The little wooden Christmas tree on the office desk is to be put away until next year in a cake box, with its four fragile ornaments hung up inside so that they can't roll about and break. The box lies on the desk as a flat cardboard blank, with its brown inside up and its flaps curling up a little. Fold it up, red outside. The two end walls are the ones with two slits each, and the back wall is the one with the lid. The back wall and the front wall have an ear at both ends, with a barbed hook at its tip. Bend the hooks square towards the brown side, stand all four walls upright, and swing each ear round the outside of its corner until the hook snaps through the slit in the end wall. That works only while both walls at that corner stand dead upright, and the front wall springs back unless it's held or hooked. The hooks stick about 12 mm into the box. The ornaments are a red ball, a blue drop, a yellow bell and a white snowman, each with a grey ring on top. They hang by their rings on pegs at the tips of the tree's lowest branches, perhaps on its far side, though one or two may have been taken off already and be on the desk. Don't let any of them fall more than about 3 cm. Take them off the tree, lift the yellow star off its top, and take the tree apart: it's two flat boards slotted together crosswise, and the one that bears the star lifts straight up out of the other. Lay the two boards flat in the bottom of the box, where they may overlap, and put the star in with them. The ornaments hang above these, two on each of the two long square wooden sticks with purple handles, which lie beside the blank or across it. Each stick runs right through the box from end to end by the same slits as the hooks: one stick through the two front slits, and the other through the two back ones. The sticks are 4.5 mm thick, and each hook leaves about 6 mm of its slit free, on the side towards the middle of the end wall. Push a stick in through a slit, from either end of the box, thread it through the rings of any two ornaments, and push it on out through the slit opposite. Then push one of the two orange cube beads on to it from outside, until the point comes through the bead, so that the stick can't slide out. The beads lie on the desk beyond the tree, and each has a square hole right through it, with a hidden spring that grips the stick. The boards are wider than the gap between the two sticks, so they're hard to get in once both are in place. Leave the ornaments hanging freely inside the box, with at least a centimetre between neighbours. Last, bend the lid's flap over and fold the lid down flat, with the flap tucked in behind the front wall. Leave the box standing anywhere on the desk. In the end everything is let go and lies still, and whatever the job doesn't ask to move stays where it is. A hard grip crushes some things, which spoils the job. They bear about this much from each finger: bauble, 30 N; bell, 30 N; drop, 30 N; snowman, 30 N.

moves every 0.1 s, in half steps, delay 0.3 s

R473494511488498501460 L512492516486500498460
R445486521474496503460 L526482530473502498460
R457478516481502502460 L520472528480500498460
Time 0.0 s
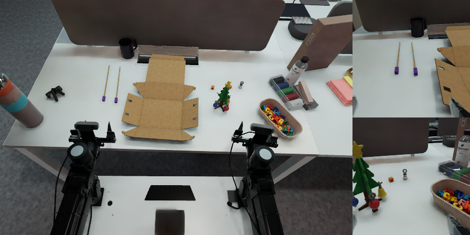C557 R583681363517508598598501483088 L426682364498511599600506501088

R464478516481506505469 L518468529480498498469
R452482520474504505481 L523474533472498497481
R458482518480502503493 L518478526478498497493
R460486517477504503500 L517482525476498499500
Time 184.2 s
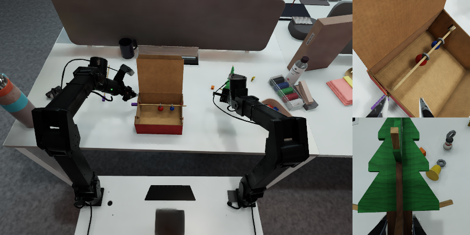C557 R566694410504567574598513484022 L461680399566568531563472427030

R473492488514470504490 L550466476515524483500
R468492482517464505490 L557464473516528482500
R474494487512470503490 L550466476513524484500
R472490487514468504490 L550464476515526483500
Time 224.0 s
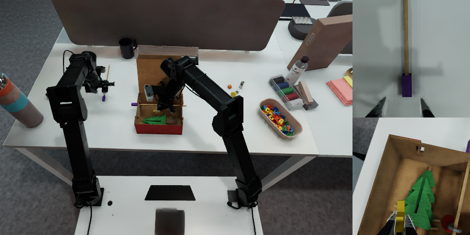C557 R482690381451583474469511595009 L412707420499598520600500505031

R461554495
R467548493
R472540494
R478530495
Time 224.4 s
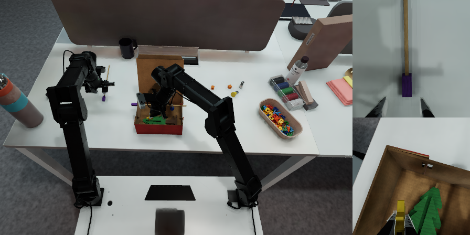C557 R476698380451583473468511594009 L412707420499598520600500505031

R481526492
R485522491
R489518493
R489516493
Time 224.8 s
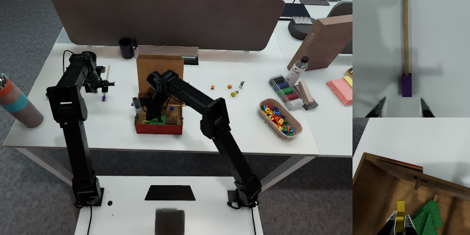C557 R471706380451583473468512594009 L412707420499598520600500505031

R489516493
R489518493
R489518493
R494512492496500498514
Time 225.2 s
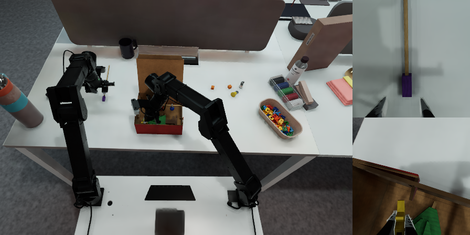C557 R469708380451583473468512594009 L412707420499598520600500505031

R497508492496500498510
R499506493496500498506
R501506492
R501506492
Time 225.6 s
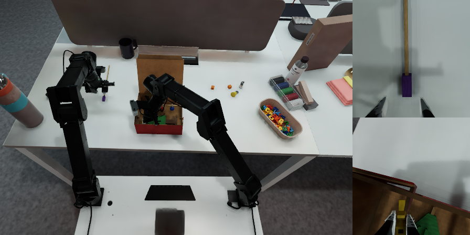C557 R467709380451583473468512594019 L412707420499598520600500505031

R501508492
R501506492
R501502494
hold
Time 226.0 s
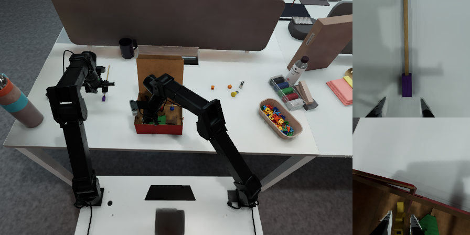C557 R467710380451583473468512594019 L412707420499598520600500505031

hold
hold
hold
hold
